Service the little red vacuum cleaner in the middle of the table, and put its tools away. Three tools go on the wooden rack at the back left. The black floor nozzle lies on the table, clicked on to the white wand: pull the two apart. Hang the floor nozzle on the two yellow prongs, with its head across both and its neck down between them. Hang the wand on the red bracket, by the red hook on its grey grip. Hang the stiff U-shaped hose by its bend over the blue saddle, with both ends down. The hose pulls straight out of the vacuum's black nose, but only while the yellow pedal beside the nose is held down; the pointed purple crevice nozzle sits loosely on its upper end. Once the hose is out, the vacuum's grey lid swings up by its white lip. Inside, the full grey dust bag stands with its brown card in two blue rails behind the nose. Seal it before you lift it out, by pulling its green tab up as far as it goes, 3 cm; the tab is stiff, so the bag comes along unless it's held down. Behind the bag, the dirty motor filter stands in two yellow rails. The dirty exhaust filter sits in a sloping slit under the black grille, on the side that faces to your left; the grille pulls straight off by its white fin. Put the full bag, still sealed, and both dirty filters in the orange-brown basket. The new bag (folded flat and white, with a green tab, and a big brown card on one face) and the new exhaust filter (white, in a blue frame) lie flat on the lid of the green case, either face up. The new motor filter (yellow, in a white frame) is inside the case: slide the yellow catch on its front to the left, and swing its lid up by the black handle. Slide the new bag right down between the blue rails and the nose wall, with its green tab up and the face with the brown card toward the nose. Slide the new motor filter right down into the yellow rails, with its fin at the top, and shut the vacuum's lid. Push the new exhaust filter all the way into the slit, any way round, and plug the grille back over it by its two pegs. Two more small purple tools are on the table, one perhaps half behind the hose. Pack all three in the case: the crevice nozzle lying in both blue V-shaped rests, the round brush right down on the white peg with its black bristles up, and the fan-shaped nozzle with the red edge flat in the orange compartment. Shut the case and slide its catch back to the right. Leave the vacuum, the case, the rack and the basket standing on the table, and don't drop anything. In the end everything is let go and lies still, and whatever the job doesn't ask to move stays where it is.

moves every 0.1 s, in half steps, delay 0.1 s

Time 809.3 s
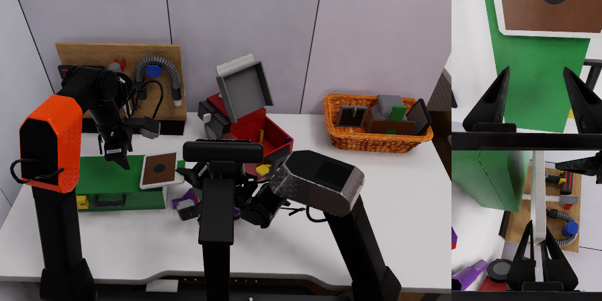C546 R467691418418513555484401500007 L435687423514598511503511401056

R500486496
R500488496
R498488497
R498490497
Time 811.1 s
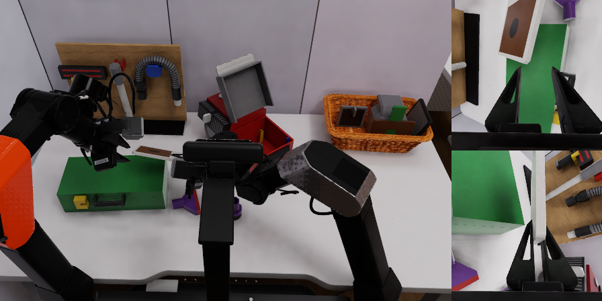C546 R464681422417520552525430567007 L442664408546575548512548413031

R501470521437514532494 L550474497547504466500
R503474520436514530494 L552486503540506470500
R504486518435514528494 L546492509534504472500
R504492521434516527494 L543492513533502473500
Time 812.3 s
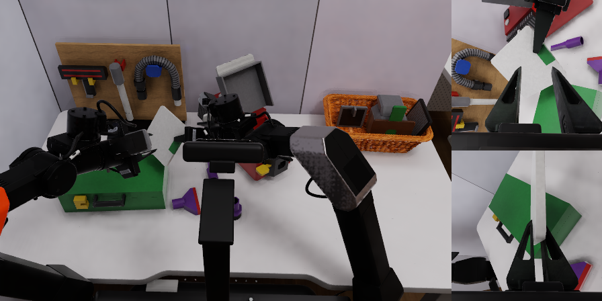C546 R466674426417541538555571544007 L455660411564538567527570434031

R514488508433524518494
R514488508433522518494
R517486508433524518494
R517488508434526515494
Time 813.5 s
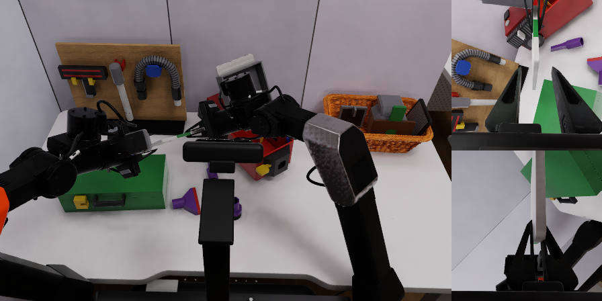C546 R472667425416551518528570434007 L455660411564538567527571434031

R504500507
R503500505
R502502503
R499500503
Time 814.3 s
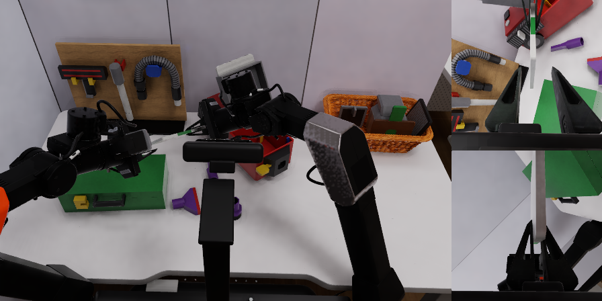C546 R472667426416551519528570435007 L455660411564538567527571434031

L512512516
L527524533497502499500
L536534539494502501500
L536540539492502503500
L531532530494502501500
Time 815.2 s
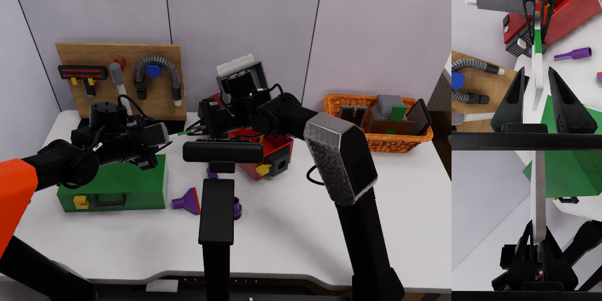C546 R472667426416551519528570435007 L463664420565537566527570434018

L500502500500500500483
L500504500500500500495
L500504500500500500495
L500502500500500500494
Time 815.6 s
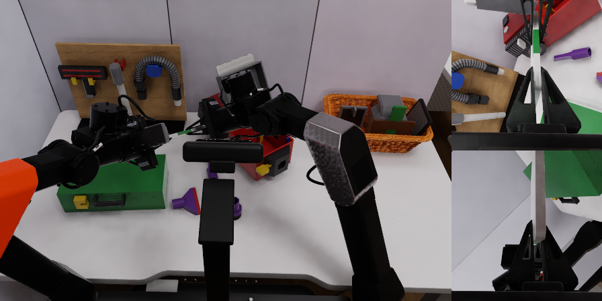C546 R472667426416551519528571435007 L463664420565537566527570434007

hold
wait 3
R502502499500500500522
R500502500500500500522
R500500500500500500516
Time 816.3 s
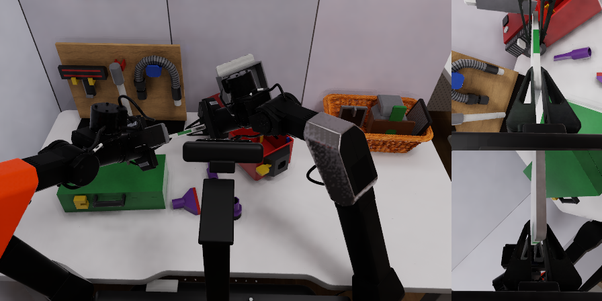C546 R472666426416550519528571435025 L463665420565537566527570434007

hold
hold
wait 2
R522486493
R544470487503500501500
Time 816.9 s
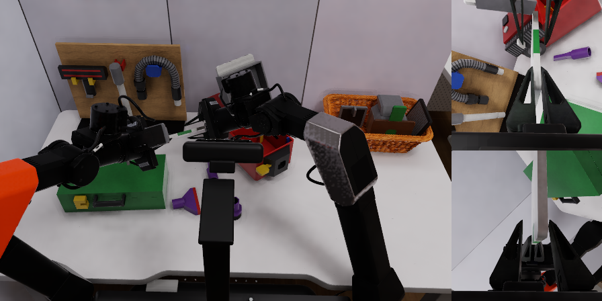C546 R473667425416551518528570435027 L463665420565537566527570434007

R554462488
R552460489
R531476493
R515490498
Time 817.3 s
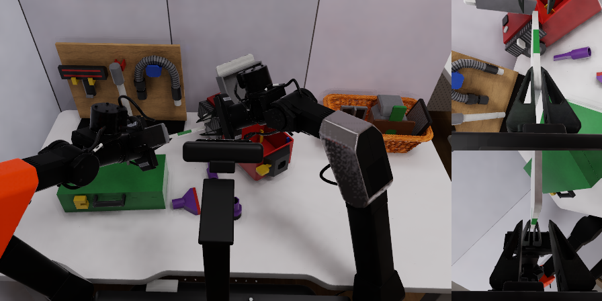C546 R482661424415550520527572436027 L463665420565537566527570434007

R503498498
R502504499
hold
hold
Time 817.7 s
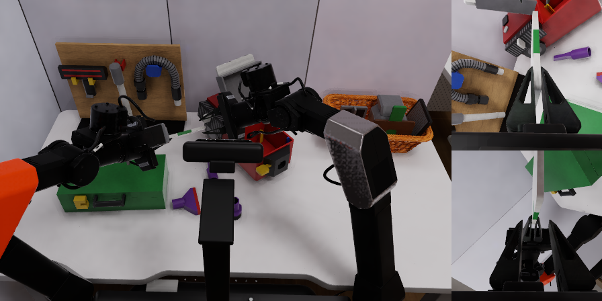C546 R482660424415549520527572436027 L463665420565537566527570434007

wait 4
R528512499520496490500
R557524497539492480500
R585530492552492474500 L531498509492498491494
R596524488563488473500 L563498518482498483494
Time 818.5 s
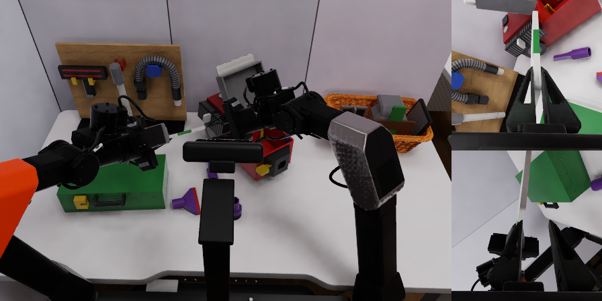C546 R491668424421555527541580456027 L464664420565537566530568433007

R601522484566488470500 L601498527475498475494
R601522484566488470500 L619502532470496471494
R600522483566488473500 L632506531469498470494
R600526483566488473500 L633512533468498468494
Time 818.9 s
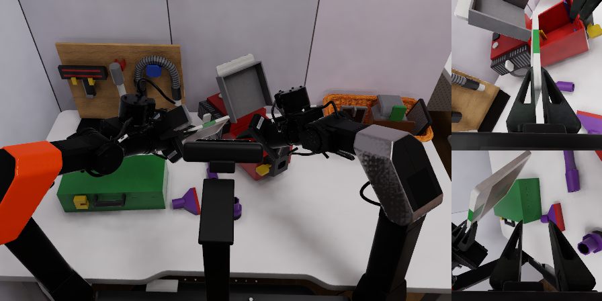C546 R510675423429555545562578502027 L484662425571535562545545423007

R600526483566488470500 L633512533468498468494
R600528483566488470500 L634514534468498471494
R598528484566488473500 L629512533470498471494
R598532484565488472500 L623514532470498471494
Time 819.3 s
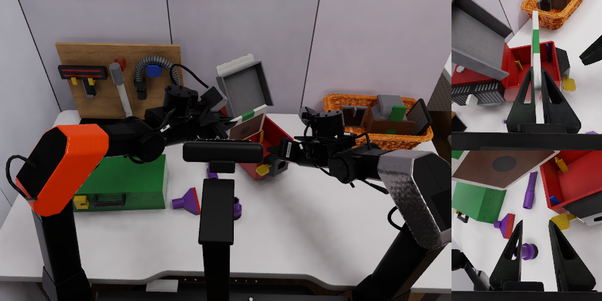C546 R529682421434544561574552542027 L508662431577530556554515417007

R598538486565488472500 L589522522478498480494
R596546488562488471500 L558526514488498489494
R587542488554492473500 L528520506493500497494
R578534489547494478500 L511502503
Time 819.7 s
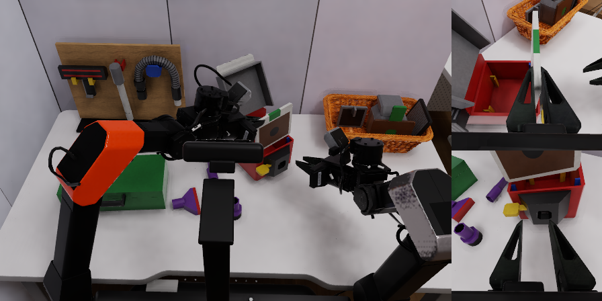C546 R547688419435526571575510565027 L521667434579530554556501417007

R543522494526498489500 L504494502
R516516499 L501496502
R500506500 L501496502
hold
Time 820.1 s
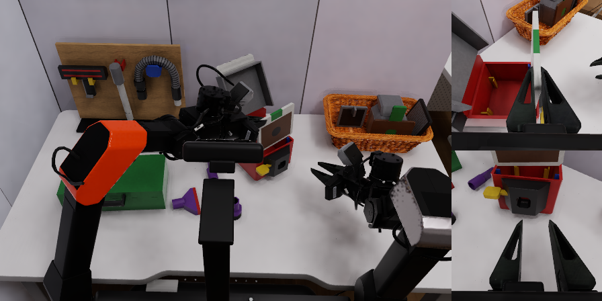C546 R553691418435521574575498566027 L521666434579529554556501417007

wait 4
L497508502
L495520503498498501494
L495528503
L495528503
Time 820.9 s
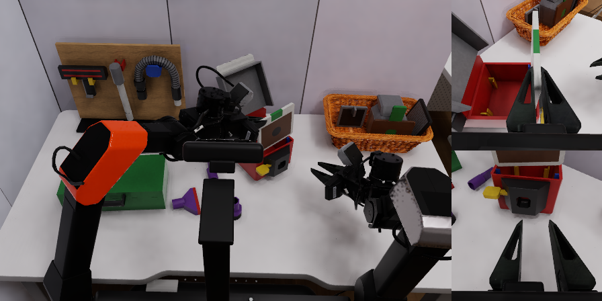C546 R553691418435521574575498566027 L521668434579529554556501417007

L495522503
L494522501
L492508498500498500494
L489496497501498497494
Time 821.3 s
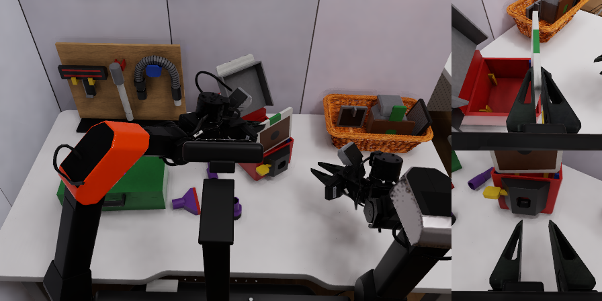C546 R553691418435521574575498566027 L521670434579528554556500417007

L498508497499500503494
L506520499495502508494
L512526500493502511494
L511526503493500511494
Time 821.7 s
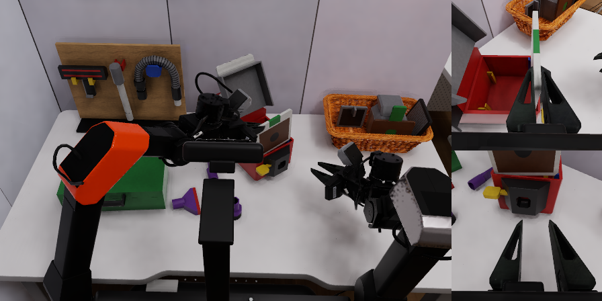C546 R553691418435521574575498566027 L521671434579531553556500417007

L508522502495500508494
L504514500
L502508499
L500504500
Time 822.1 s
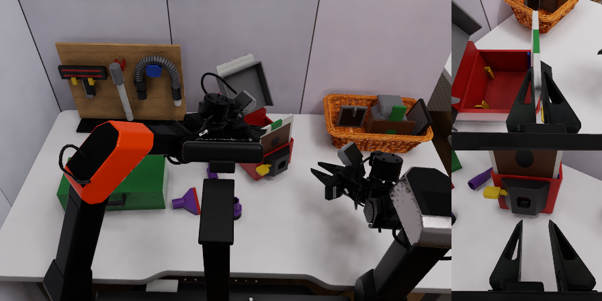C546 R553691418435521574575498566027 L522674434578535552556500417007

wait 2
L503520501498500504494
L504538502496498505494
L500558504496498505494
L497566507
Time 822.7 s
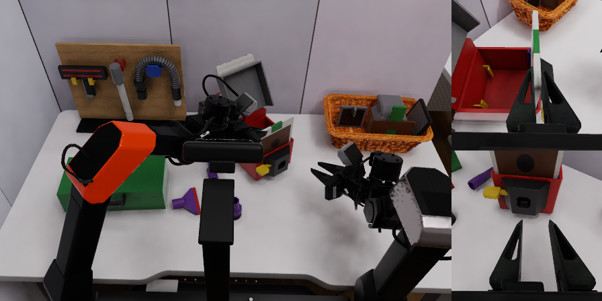C546 R553691418435521574575498566027 L522678435577536553556500417007

L494562506
L496552505
L496540505
L498532504
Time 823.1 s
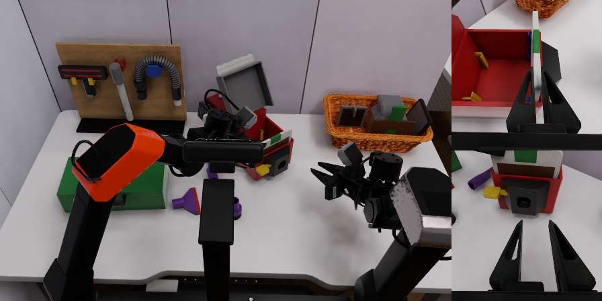C546 R553691418435521574575498566027 L522689435577538552556500417007

L498518501500500500514
L502506499500500500507
L502500499500500500517
L500504500500500500511
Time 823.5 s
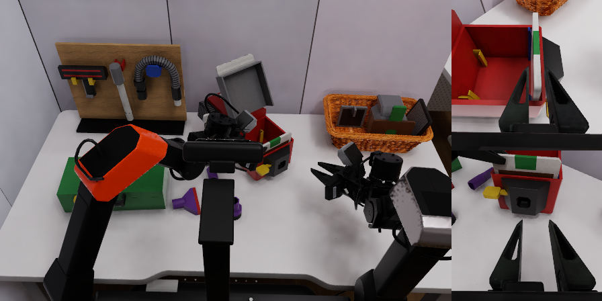C546 R553691418435521574575498566027 L522690435577537552556500417019

L498504501500500500507
L498506501
L498506501
L499506498
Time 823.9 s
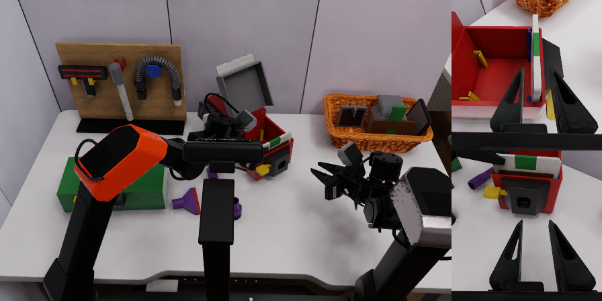C546 R553691418435521574575498566027 L523689435577536553556500417025

L499506498
hold
hold
hold
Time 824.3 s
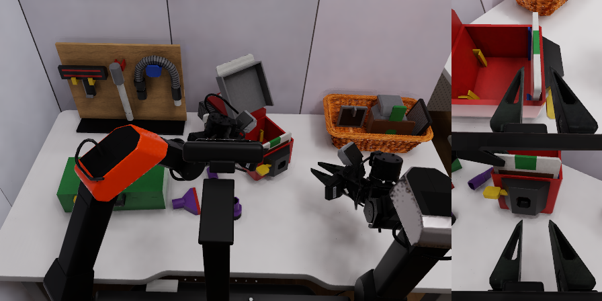C546 R553691418435521574575498566027 L522690435577537552556500417025

hold
R513478487493510497500 L478478488
R525456473490522495500 L456456475
R531426462495528492500 L429444462503500505500
R531416455498528489500 L411440459504502510500
R534416448494530490500 L386464458501504525494
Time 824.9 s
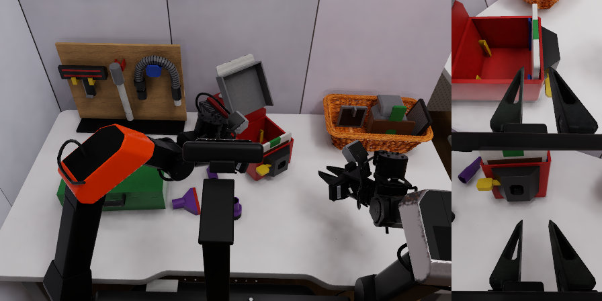C546 R559688412451536579586504551027 L512686429575542551555503417025

R536414445491532489500 L371480460502506534494
R540410442491534489500 L364488460502506537491
R542412439488536489500 L364492460502506537494
R541422444486534490500 L365492461500506538492
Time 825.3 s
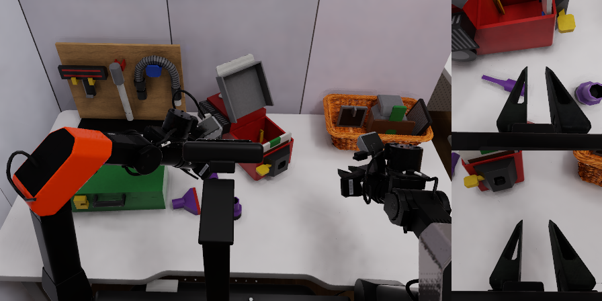C546 R568675401476551583596502526027 L487687421563561547547519414015

R538434451485532491500 L365494461501506539494
R521460473491518494500 L368494462501504539495
R502480492 L368496462503504538500
R498494501 L367498460501504539493
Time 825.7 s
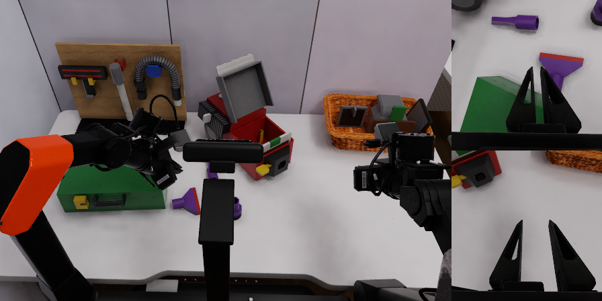C546 R573667395491557582599499512027 L459689412543580543531531410003

L366500459501504539495
L367502460501504539500
L367502460501504539500
L368502457502502541500
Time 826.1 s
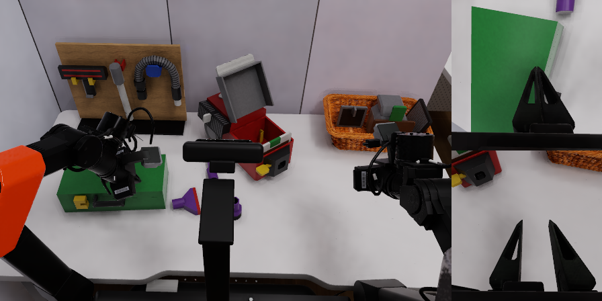C546 R573667395491558581599499512027 L436691406523588541517538409000

L368504457502502541500
L388504464501502535500
L406506469499498529500
L446504482500498514500
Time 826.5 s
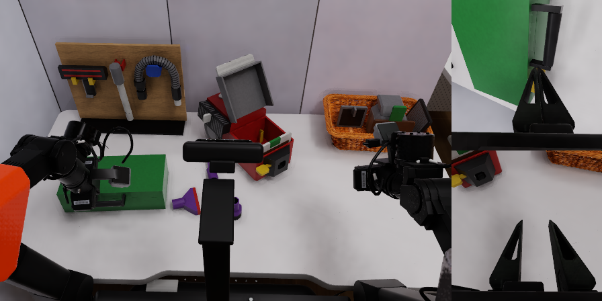C546 R573667395491557581599499512027 L414692400501591541502541409000

L479500489
L496498498
hold
hold
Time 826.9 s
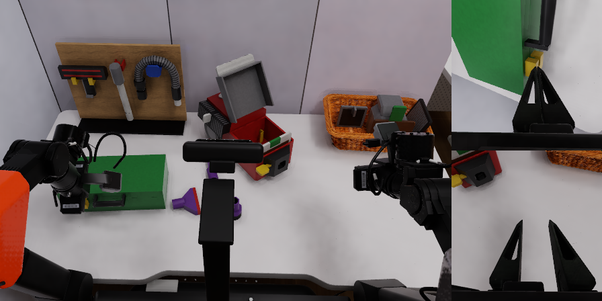C546 R573667395491557581599499512027 L411692398499591541502541409000

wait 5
L505526511
L510552524497500499500
L508558524
L503552520
L490530511499500498500
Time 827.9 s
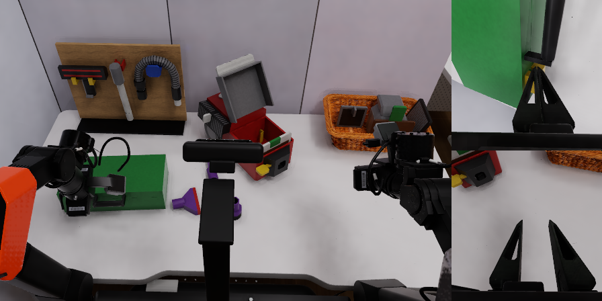C546 R573667395491557581599499512027 L412701403499591541503541409000

L479512504
L472502501
L472500501
L471502502
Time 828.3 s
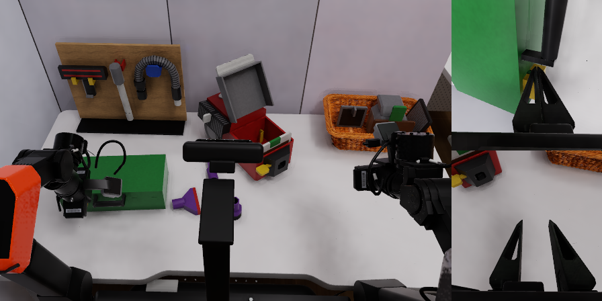C546 R573667395491557581599499512027 L408703403501592540502540408000

L471502502
L501482494503498501514
L532462487503498501506
L565462483503502501523
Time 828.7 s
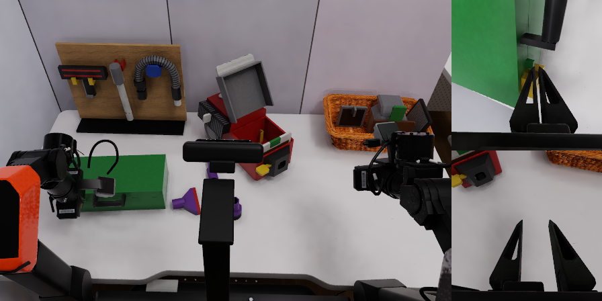C546 R573667395491557581599499512027 L409699401499592540506540409011

L585474485503506501519
L588486483500510500515
L584490483500510500500
L550494490500508500500
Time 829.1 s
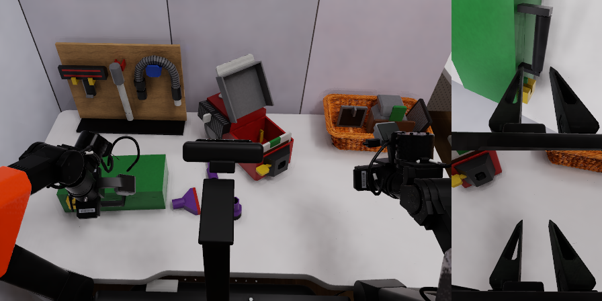C546 R573667395491557581599499512027 L422696398499591542507542409028

L524500497498508501500
L506502501
hold
hold
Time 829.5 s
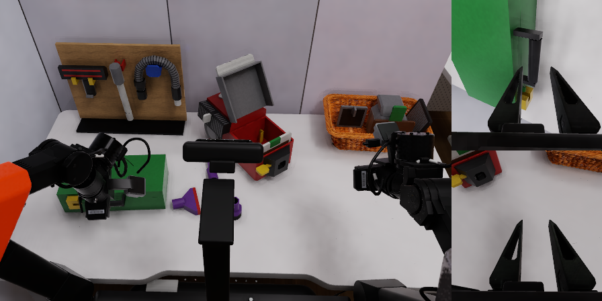C546 R573667395491557581599499512027 L425696397500591541504541409028

hold
hold
hold
hold
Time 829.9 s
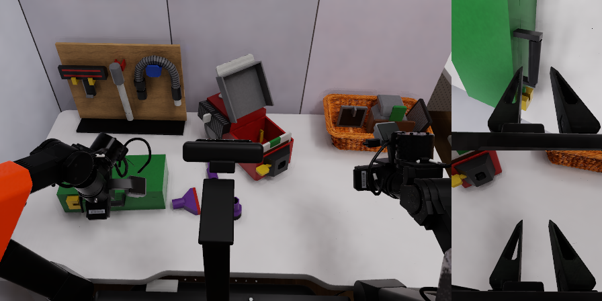C546 R573667395491557581599499512027 L425696397500591541504541409028

hold
L496522509
L494544518499500503500
L491550515
L494544513
L498524508498500501486
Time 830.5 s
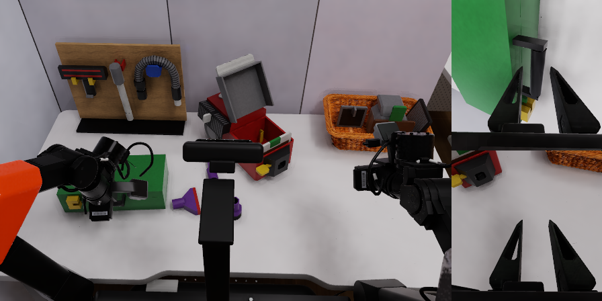C546 R573667395491557581599499512027 L424703401498591542503542409028

L501508502500502500486
L501500502500502500478
L501500502500502500485
L500500500500500500486
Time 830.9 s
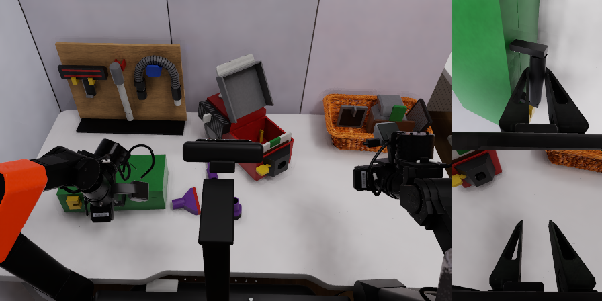C546 R573667395491557581599499512027 L424704401498591541503541409015

L500500500500500500486
L500502500499500498486
L499468506504500500490
L499434510511502498490
L500416523513500499490
L498412534513500499490
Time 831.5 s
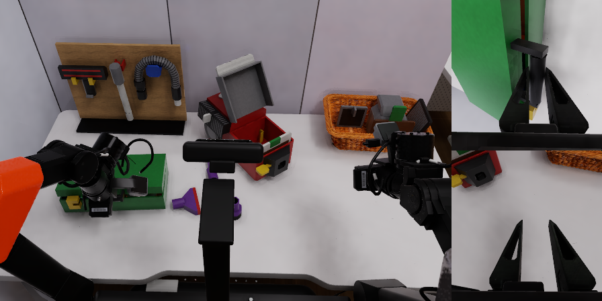C546 R573667395491557581599499512027 L424696403498590543503543410015

L500416545512500500490
L499420552512498500490
L499428562511498498490
L497432568512500500490
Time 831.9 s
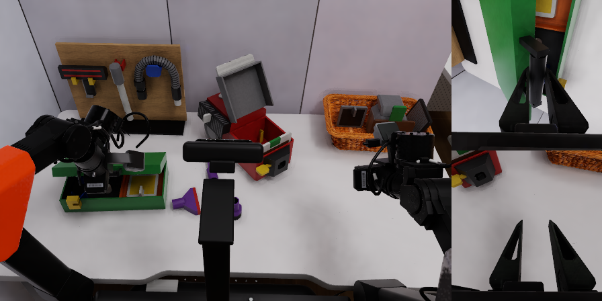C546 R573667395491557581599499512027 L424681411498587549502549413015

L496440578512498500490
L497450582512498500490
L497460589512498500490
L496468592512498500490
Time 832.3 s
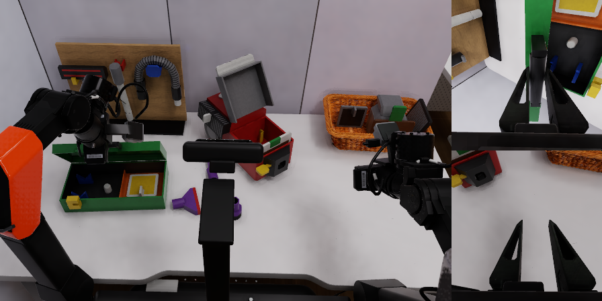C546 R573667395491557581599499512027 L423671425499583555502555417015

L495480595512498500490
L495488598512498500490
L495498583510498501490
L496504566509498499490
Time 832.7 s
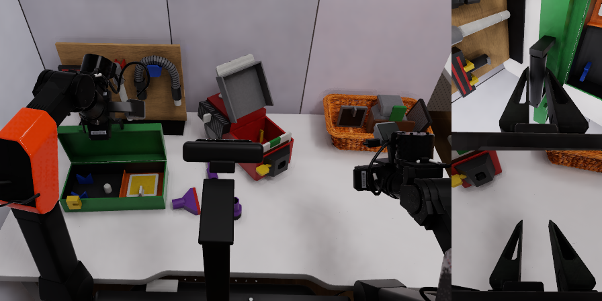C546 R573667395491557581599499512027 L423668442498579561502561421015

L496506547506498499490
L497506540
L497508537504498500490
L500508538506500501490
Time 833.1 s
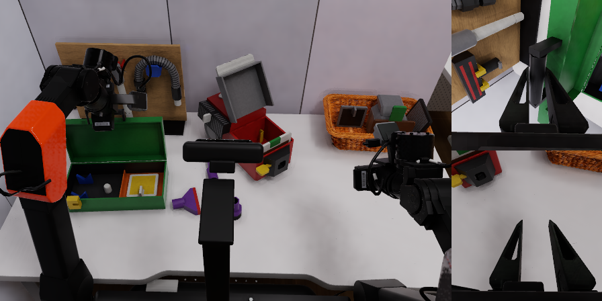C546 R573667395491557581599499512027 L423669450498577564502564423015

L499506524
L500502512
L500500504
hold
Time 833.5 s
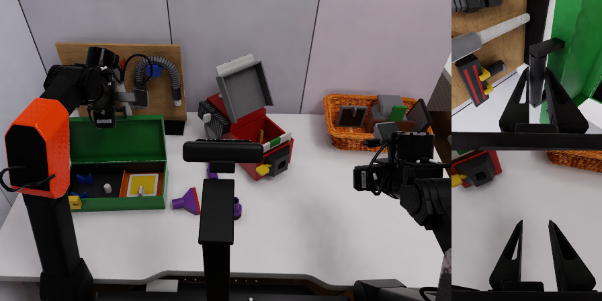C546 R573667395491557581599499512027 L423670452498576564502564424015

hold
L501500502500500500516
L501500502500500500516
L501500502500500500513
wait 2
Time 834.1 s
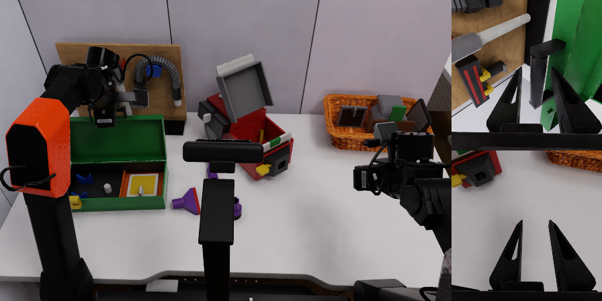C546 R573667395491557581599499512027 L423670452498576564502564424030

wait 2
L504472472501496497500
L507446446501494494500
L517472433495472484500
L522508430489448474500
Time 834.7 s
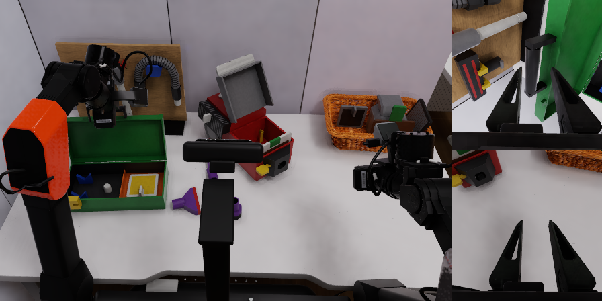C546 R573667395491557581599499512027 L424665444495578563521562424030

L532550433478440472500
L532570442473440472500
L533572447475440471500
L532570445475440471500
